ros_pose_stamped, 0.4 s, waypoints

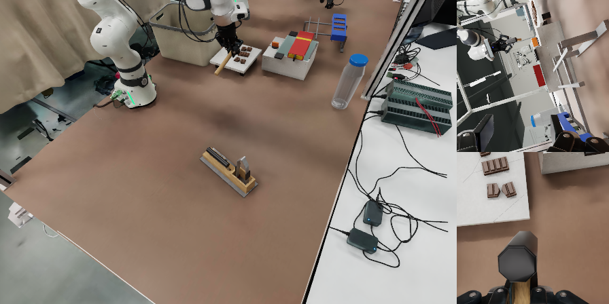R 370 -262 216, 2 26 -97, 100 -10 -1, 19. L 584 556 163, -4 -100 -2, 30 1 -95, 65. Camera 862 -1147 851, -31 50 -81, 88 48 -3
right_pose: {position: {x: 0.3697, y: -0.2621, z: 0.2161}, orientation: {x: -0.735, y: -0.665, z: -0.093, w: 0.090}}
right_gripper: {position: 0.0188}
left_pose: {position: {x: 0.5838, y: 0.5564, z: 0.1630}, orientation: {x: 0.120, y: 0.705, z: -0.693, w: 0.092}}
left_gripper: {position: 0.0647}

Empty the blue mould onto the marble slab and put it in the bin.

right_pose: {position: {x: 0.3698, y: -0.2621, z: 0.2161}, orientation: {x: -0.735, y: -0.666, z: -0.093, w: 0.090}}
right_gripper: {position: 0.0004}
left_pose: {position: {x: 0.6360, y: 0.5821, z: 0.1210}, orientation: {x: 0.013, y: 0.706, z: -0.704, w: 0.078}}
left_gripper: {position: 0.0641}
